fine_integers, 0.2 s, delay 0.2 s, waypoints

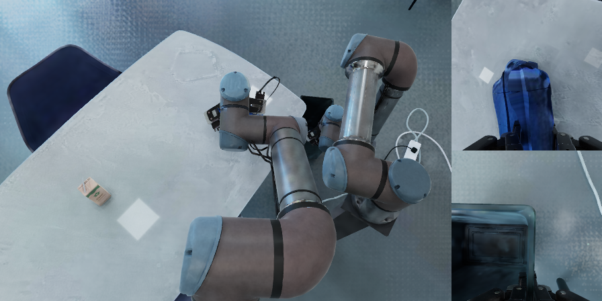R 268 -649 285, 4 -6 -100, -50 86 -7, 6. L 525 -274 787, 12 -24 -96, -44 86 -27, 34. Camera 236 194 1740, 24 -33 -91, -81 -58 0
26824,-64899,28512,-8137,30122,-1073,588,52527,-27420,78687,-7198,29662,-4040,3401

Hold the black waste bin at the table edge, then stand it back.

26826,-64977,30751,-8297,30056,-1155,17,52609,-27500,81263,-7023,29672,-4104,120
